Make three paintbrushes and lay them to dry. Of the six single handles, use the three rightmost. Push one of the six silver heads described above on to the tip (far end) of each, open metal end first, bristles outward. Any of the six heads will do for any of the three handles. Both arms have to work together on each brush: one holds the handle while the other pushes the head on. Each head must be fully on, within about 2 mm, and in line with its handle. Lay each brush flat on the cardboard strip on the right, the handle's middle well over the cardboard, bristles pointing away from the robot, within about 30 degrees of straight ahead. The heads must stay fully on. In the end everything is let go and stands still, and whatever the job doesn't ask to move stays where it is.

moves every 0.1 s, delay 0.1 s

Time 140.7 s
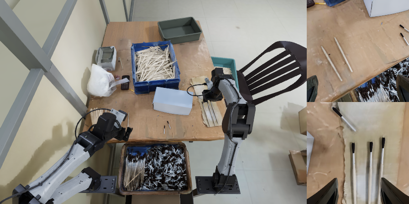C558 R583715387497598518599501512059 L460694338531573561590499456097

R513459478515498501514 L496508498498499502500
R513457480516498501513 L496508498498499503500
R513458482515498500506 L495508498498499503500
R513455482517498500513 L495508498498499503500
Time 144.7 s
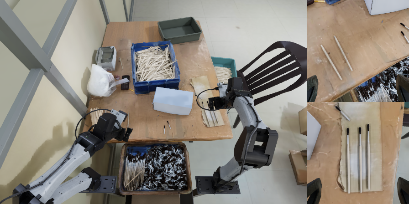C558 R589703372495591541599500511097 L459695338530574561590499456097

L497503499
L498503499
L498503499
L497503499
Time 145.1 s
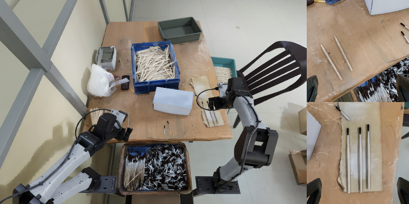C558 R589703372495591541599500511097 L459695338530574561590499456097

L497503499
L498503499
L498503499
L497503499
L497503499
L498503499
L498503499
L497503499
done
